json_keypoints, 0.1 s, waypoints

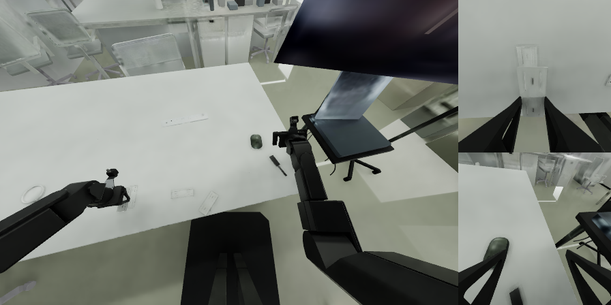R 613 -262 146, 85 -8 -51, 0 -99 15, 99. L 307 470 67, -1 -1 -100, 15 -99 1, 38. Base. Camera 218 22 650, 49 -1 -87, 0 -100 1
{"right": {"points": [510.5, -252.7, 208.0, 612.8, -203.1, 137.2, 613.3, -320.8, 155.5]}, "left": {"points": [307.5, 471.0, 187.1, 311.1, 441.6, 67.3, 302.6, 498.5, 66.9]}, "base": [0.0, 0.0, 0.000]}

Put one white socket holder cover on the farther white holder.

{"right": {"points": [510.7, -252.7, 208.2, 613.1, -203.1, 137.4, 613.5, -320.8, 155.8]}, "left": {"points": [302.2, 482.6, 188.1, 305.4, 458.6, 68.2, 297.0, 504.8, 68.0]}, "base": [-0.1, 0.0, 0.000]}
